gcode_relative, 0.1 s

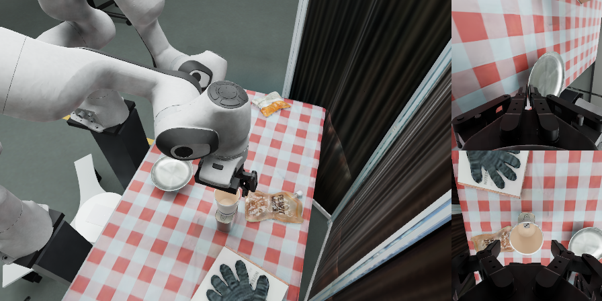R 559 -36 207, 0 0 -100, -100 5 0, 85. L 368 120 73, -16 -64 -75, -19 -73 66, 5. Camera 660 -392 890, -16 56 -81, 96 28 0

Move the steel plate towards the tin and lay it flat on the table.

T1 G91 G1 X0.0 Y0.0 Z0.0 A0.0 B0.0 C0.0 S84.9
T2 G91 G1 X1.4 Y-10.5 Z-8.3 A0.0 B-0.1 C-1.6 S0.0
